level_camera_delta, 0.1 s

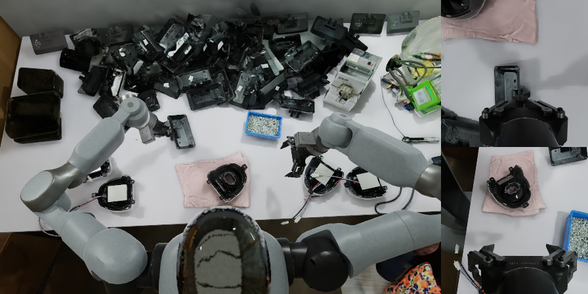R 217 1134 345, -37 93 -3, -8 0 100, 102. L -201 1238 493, 32 94 10, -90 34 -28, 2. Camera 1283, -1 94 34, 100 1 0

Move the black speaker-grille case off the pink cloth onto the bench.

R500500500 L501502500500500500498
